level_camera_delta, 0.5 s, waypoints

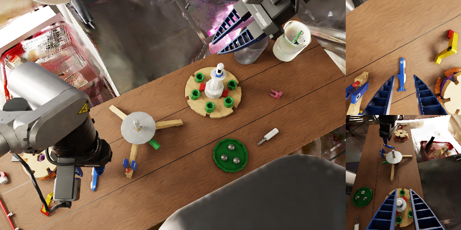R 100 519 357, -69 65 -31, -42 -1 91, 23. L -193 690 128, -2 97 -25, -100 -2 -1, 36. Camera 878, 0 93 36, 100 0 0

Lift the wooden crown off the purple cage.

R500501500500500500501 L394442531518437498565
